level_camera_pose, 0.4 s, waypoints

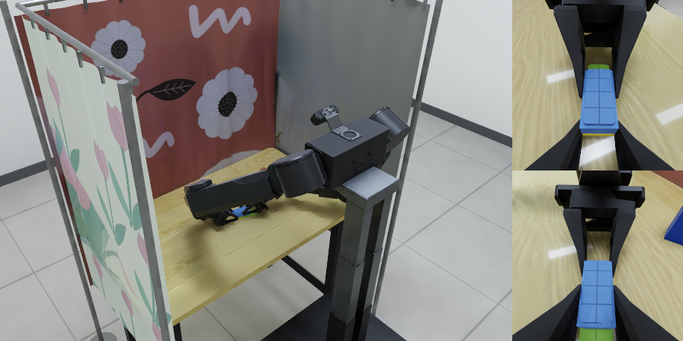R -52 1241 1526, -81 45 -36, -41 -1 91, 31. L -90 1257 1509, 80 49 35, 41 0 -91, 31. Camera 1269, 0 56 83, 100 0 0
R487810632419545464459499591031 L477814627580549535541500409031

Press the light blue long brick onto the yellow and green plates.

R491818631422551464460503592028 L477814627580549535541500409030
